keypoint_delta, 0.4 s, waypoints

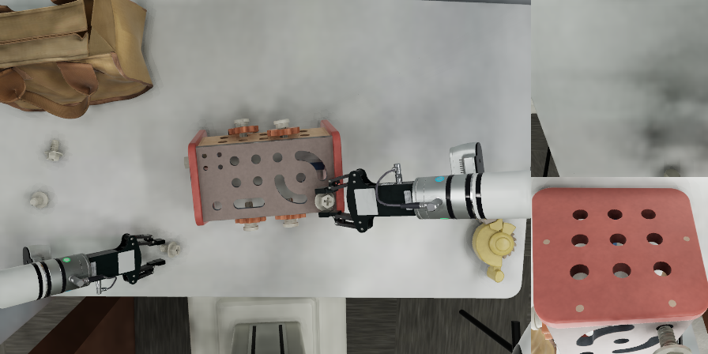R 94 665 -124, -80 58 -15, 16 -3 -99, 31. L -211 820 -253, 70 72 -1, 1 1 100, 35. Camera 858, 0 99 -13, 100 0 0

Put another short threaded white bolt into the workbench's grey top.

R500499501506505486502506513 L500500500499500505500500496
